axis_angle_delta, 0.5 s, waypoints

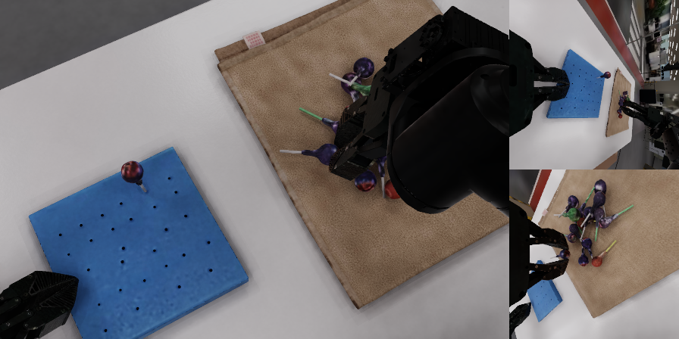R 488 -206 46, 23 30 -93, -75 67 3, 26. L 490 145 27, 28 -74 -62, -94 -33 -3, 0. Camera 236 38 745, 36 -19 -91, -46 -89 0

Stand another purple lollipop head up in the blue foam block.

right position: -0.7 -1.4 4.4; rotation: -0.03 -0.81 0.59 0.3; gripper: 0.0
left position: -0.6 0.7 -1.6; rotation: 0.70 0.64 0.32 2.5
